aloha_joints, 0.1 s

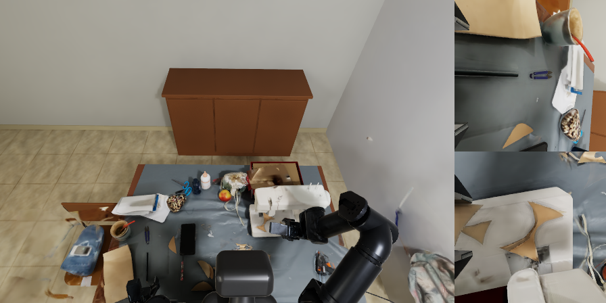R joints 43 -147 -5 -130 -71 13 -18, 407 -251 123, 47 15 -87, 88 -14 46, 54. L joints 97 58 18 -131 50 -27 36, 182 408 63, 81 18 -56, 22 -98 0, 94. Camera -80 44 1269, 65 0 -76, 1 -100 1
[1.694, 1.008, 0.318, -2.291, 0.877, -0.471, 0.620, 0.88, 0.750, -2.573, -0.083, -2.274, -1.246, 0.219, -0.321, 0.50]

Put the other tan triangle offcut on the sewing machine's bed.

[1.694, 1.008, 0.318, -2.291, 0.877, -0.471, 0.620, 0.89, 0.753, -2.572, -0.084, -2.269, -1.245, 0.217, -0.319, 0.44]
